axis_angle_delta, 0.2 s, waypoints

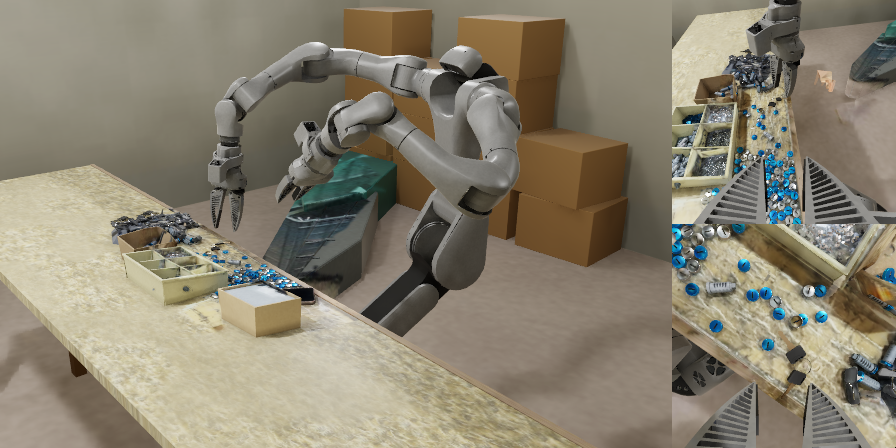R 582 -294 67, 10 2 -99, 80 -60 7, 51. L 487 38 246, 21 -70 -68, -97 -23 -7, 38. Camera 961 1686 797, -32 -88 -34, -94 34 0

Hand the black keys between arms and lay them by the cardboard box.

right position: 0.6 0.0 -0.6; rotation: -0.10 0.83 0.55 1.8; gripper: 5.0
left position: 0.7 -1.0 1.1; rotation: 0.00 -0.11 -0.99 1.4; gripper: 4.0
